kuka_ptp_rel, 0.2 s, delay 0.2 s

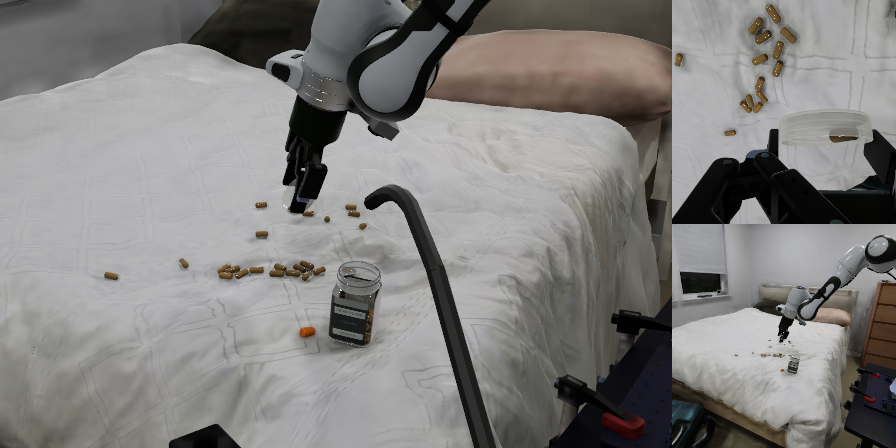R joints -26 33 22 -111 -32 161 -31, 702 -40 196, 35 -2 -94, -70 66 -27, 66. Camera -73 971 687, 52 -76 -39, -82 -57 0

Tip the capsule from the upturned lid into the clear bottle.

PTP_REL {A1 -3.70, A2 -1.03, A3 3.49, A4 -1.53, A5 1.37, A6 -3.97, A7 -8.67}
GRIP(26.0)
